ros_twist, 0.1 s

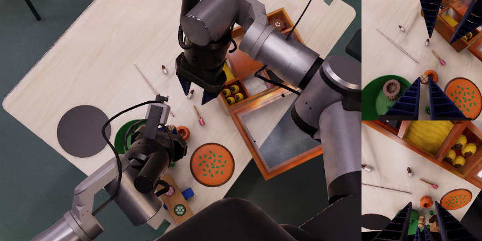R 406 -230 86, -13 17 -98, -91 -41 6, 44. L 371 -137 84, 39 -56 -73, -74 -66 12, 17. Camera 136 -16 1105, 23 -14 -96, -54 -84 0

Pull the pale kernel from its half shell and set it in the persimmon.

right_twist: {linear: {x: -0.010, y: -0.039, z: -0.015}, angular: {x: 0.00, y: 0.00, z: 0.00}}
right_gripper: {position: 0.043}
left_twist: {linear: {x: -0.033, y: -0.047, z: -0.050}, angular: {x: 0.38, y: -0.56, z: -0.66}}
left_gripper: {position: 0.000}
